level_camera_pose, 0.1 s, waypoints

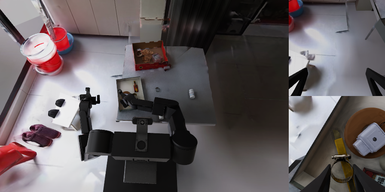R -136 1219 581, -24 94 26, 74 0 68, 36. L -394 1155 609, 0 62 78, 100 3 -2, 99. Camera 1255, 1 88 47, 100 -1 0
R466805395476594526574500568036 L402789402500562578600503498099

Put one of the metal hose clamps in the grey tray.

R465806395476594525573500569000 L402789402501562578600502497099
